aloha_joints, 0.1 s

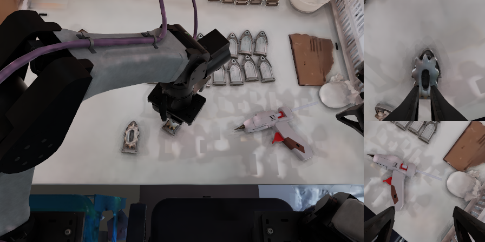R joints -38 73 51 -61 -29 -75, 224 -353 148, 38 31 -87, 62 -78 -1, 69. L joints -49 120 82 -53 1 -18, 245 -8 34, -2 1 -100, -52 -85 0, 13. Camera -14 9 663, 37 -5 -93, 0 -100 5
[-0.859, 2.095, 1.429, -0.926, 0.009, -0.313, 0.14, -0.664, 1.280, 0.893, -1.061, -0.504, -1.307, 0.77]

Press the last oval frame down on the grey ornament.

[-0.860, 2.109, 1.407, -0.874, 0.005, -0.313, 0.13, -0.664, 1.280, 0.893, -1.061, -0.504, -1.307, 0.77]
